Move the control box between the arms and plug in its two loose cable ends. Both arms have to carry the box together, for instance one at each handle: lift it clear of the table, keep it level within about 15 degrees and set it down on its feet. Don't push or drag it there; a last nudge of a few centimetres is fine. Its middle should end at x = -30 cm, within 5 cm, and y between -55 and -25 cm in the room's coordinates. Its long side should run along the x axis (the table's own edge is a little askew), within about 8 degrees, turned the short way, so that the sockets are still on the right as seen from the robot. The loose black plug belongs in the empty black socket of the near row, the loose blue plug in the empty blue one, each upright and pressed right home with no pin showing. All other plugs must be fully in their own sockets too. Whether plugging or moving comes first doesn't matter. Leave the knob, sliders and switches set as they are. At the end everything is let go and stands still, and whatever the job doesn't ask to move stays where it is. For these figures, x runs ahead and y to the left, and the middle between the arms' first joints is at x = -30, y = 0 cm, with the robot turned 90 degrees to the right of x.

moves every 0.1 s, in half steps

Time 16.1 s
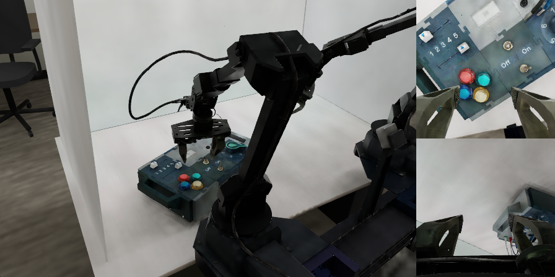C533 R566624485460589521467508406068 L494634427491598520405498468068

R488502499498504499460 L491500496500494500460
R476504500497506498460 L481502492502488501460
R464504499497508498471 L472504488502484501472
R458498497497506500490 L469504488503482500491
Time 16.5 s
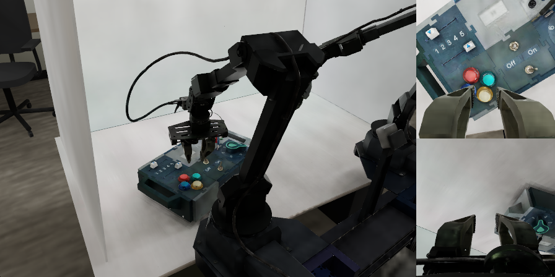C533 R564626486463591521463506407028 L491635426490597520407498463028

R456500496497506500500 L466502489503482500500
R456498496497506500500 L468502487503482500500
R453496496497506500500 L468502487502482501500
R452494498499506502500 L469504488502482501500
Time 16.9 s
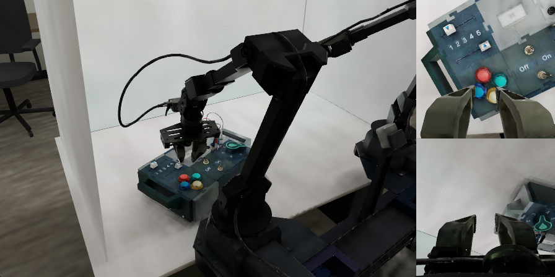C533 R558628486466592520458505409027 L486635423487597521411498454027

R467494499 L477502494502488501500
R467494499499504502500 L479504492503488500500
R461494497497506500500 L475506490501486498500
R453494496497508500500 L472506488501484498500
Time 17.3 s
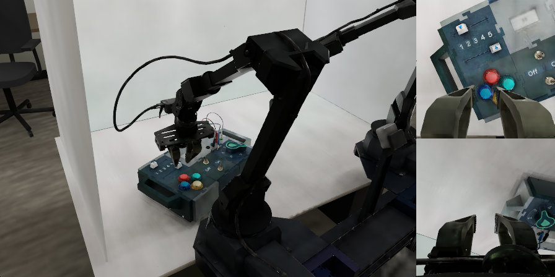C533 R554629486468593520454504411027 L483635422486597521415499448027

R455496495497506500500 L470506486500484500500
R455496495497506500500 L470502491502484501500
R456496496497506500500 L473502490503484500500
R455494495498508503500 L470502491504482501500
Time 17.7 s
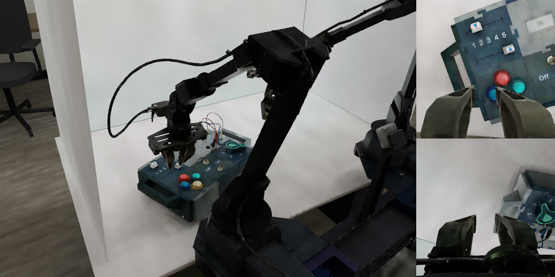C533 R548630486471594519450502414027 L479636420484597520419499441027

R455492495498508503500 L469502492503482502500
R453494494499506502500 L469502492503484502500
R453494496497506500500 L470502491502484501500
R455494495497508500500 L467500491503482500500
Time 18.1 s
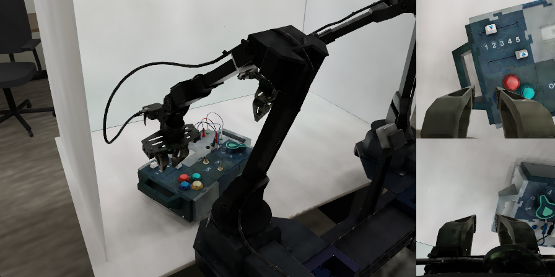C533 R542632486474595519445502416027 L475636418482596520425499434027

R455492495496508502500 L469500492504482501500
R457496494496508502500 L468500497504482501500
R459498493496508502500 L470500498506478502500
R459500493497510500500 L471500499506478502500
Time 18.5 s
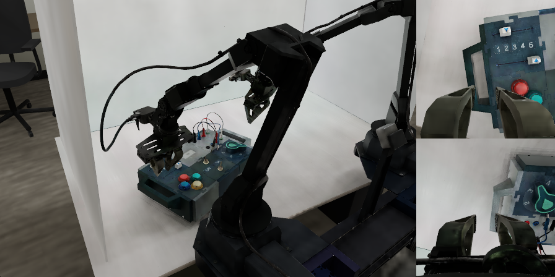C533 R537634486477596517440500420027 L471637416480596519432501427027

R460502491496510499500 L471500499505480503500
R463496493496508502500 L476500500503484502500
R469498495 L476502500503488502500
R473498493 L474508499502492504500
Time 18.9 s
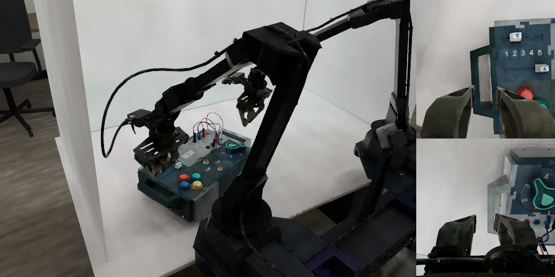C533 R534637486480597516436500423027 L469639415478596519438501421027

R476500493 L476510500502494504500
R475498494503498507500 L478510499
R476496493503498507500 L481512496
R476494495503498507500 L483512496
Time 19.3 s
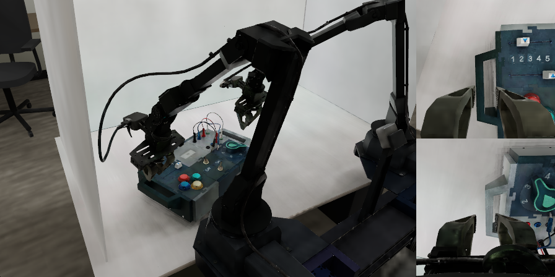C533 R532640485480597516436499423027 L466641415477595519440501420027

R477494494 L483510496
R477490494501498506500 L488510496
R479492495 L487508498501496498500
R478486497503498507500 L490506497
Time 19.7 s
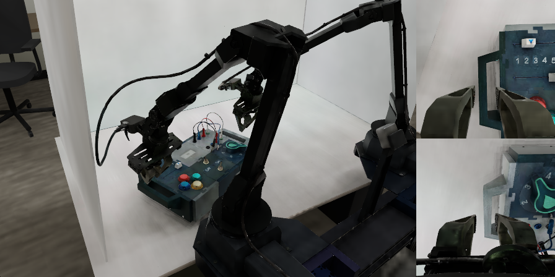C533 R531642485480597516436499423027 L465642414477596519440501420027

R480490493501498506500 L490508497
R480488493503498507500 L493508500
R482490495503498507500 L493510500
R483490496503500507500 L493510500
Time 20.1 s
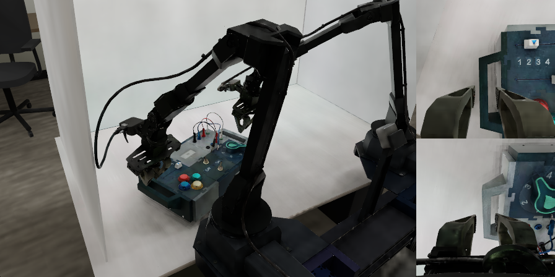C533 R530643485479597516436499423027 L464644414477596519440502420027

R486494495 L494512498
R488494496 L498512496
R487494494 L496514495
R487494494 L496514495
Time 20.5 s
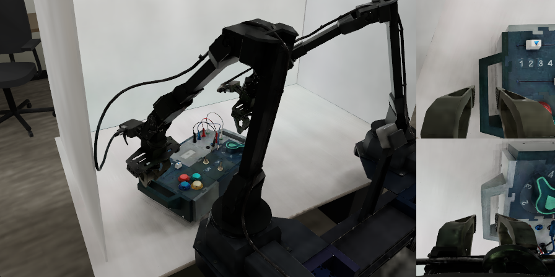C533 R530644486479596516436499424027 L463645415477595519440502420027

R489494495 L497512493
R489490492 L498506496
R490488493 L496504495
R490488493 L501502496
R490486493 L501504496
R490486493 L498502496
R492488494 L498502496
R493488493 L498502496
R492486494 L501504496
R492488494 L499504494
R492486494 L499502494
R492486494
R492488494 L501504496
R491488491
R491488491
R492488494
R493488493 L500502497
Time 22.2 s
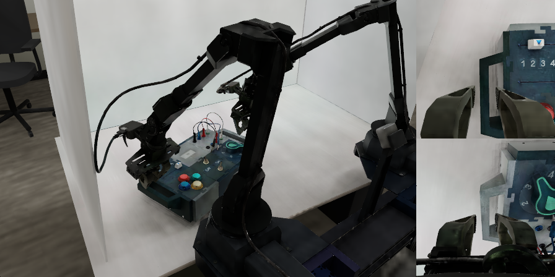C533 R530645485479596517436499423027 L463646414477595519440502420027

R491486499 L501504496
R492488497
R493490495
R492488497
R491486499 L496500499
R492488497
R495488497
R493488495
R492490497
R492488497
R492488497
R492488497
R494488498
R491486496
R492488494
R492486497
R493488495
R492488497
R494488498
R492488497
R492488497
R491486499
R492486497
R492486497
R493494500 L502504501
R494502498 L503510500
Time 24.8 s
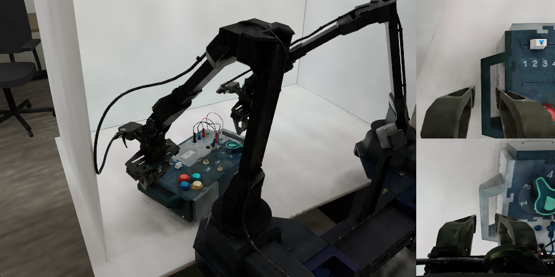C533 R529645485478596517436499423027 L463647414477595519441502419026

R498510499 L507516497
R500512497 L510520497
L510516497
R497504500 L507514500
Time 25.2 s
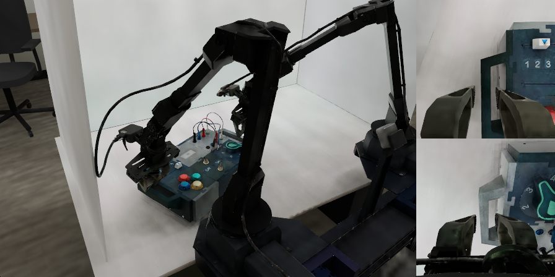C533 R529647485478596517436499423027 L463649414476595519441502419026

R497506500 L508514499
R500508500 L508516499
R498506499 L508514499
R497504500 L508514499
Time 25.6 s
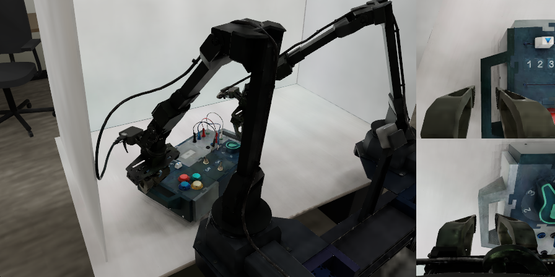C533 R529649485478596517436499423027 L463650414476595519441502419026

R497504500 L510516497
R498504499 L508514499
R499502502 L508512499
R498502499 L508512499
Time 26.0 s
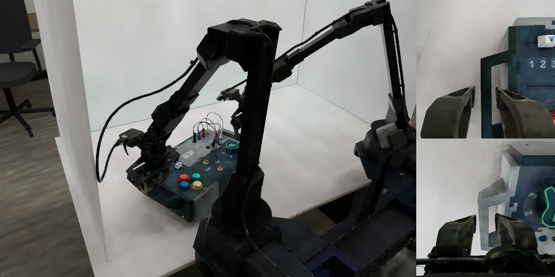C533 R529651485478596517436499423027 L463652414476595519441502419026

R498504499 L508512499
R497504498 L508512499
R497504500 L507512500
R499506502 L510514497
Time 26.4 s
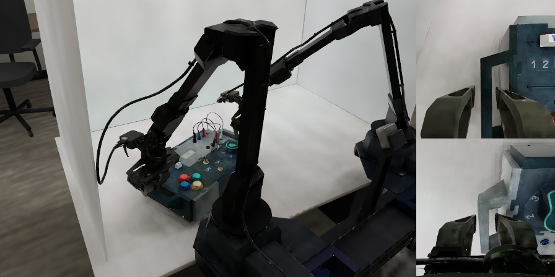C533 R529652485478596517436499423027 L463653414476595519441502419026

R500504500 L510512500
L511510498
L508508499
R497494500 L508506499
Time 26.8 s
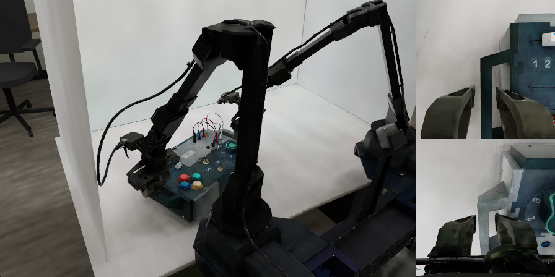C533 R529653485478596517436499423027 L463654414476595519441502419026

R497496498 L510504500
R496494502 L508504499
R497494500 L508504499
L508504499
R499496502 L508504499
R497494500 L508504499
R497494500 L508504499
R496492499 L507504500
R497494500 L510504500
R499494502 L510504500
R498494499 L507504500
R499496502 L511506498
R497494500 L508504499
R497494500500498500473 L507504500498500499474
R498496499500498500473 L508504499498502499474
R496494499499500502486 L509504501500502500487
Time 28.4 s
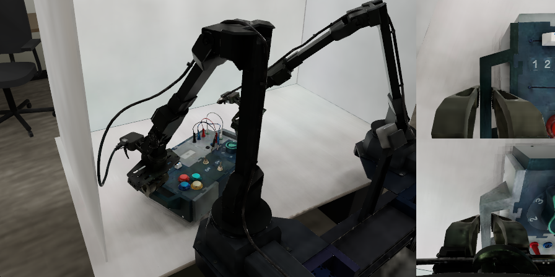C533 R530653485478596517436499423015 L463654414476595519442502419014

R497496498500500500487 L507502500500502500487
R496494499500500503487 L507502500500502500487
R489484502501500506490 L505498503
R483474500501500508490 L499492509503502502490
R479464502503500510490 L495486511502502504490
R472454502504498512490 L490480517504502505490
R470452504502500514490 L491480516504502505490
R467442506502500514490 L486472520507504507490
